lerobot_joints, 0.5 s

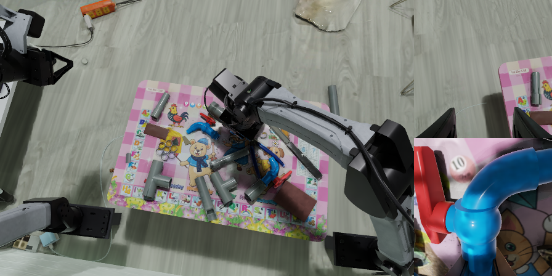R joints 52 134 108 -57 -1 81, 295 -23 19, 6 11 -99, -49 -86 -13, 17. L joints 7 75 74 -52 18 12, 342 389 242, 60 -24 -76, -23 -97 12, 46. Camera 53 2 726, 28 8 -96, 10 -99 -5
{"right_j1.pos": 51.5, "right_j2.pos": 133.8, "right_j3.pos": 108.0, "right_j4.pos": -57.2, "right_j5.pos": -1.3, "right_j6.pos": 81.3, "right_grip.pos": 17, "left_j1.pos": 6.7, "left_j2.pos": 74.8, "left_j3.pos": 73.6, "left_j4.pos": -51.8, "left_j5.pos": 17.7, "left_j6.pos": 11.8, "left_grip.pos": 47}

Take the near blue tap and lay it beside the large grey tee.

{"right_j1.pos": 51.4, "right_j2.pos": 131.1, "right_j3.pos": 114.8, "right_j4.pos": -64.8, "right_j5.pos": -1.9, "right_j6.pos": 81.3, "right_grip.pos": 0, "left_j1.pos": 4.3, "left_j2.pos": 75.2, "left_j3.pos": 67.1, "left_j4.pos": -35.9, "left_j5.pos": 25.3, "left_j6.pos": 14.3, "left_grip.pos": 46}
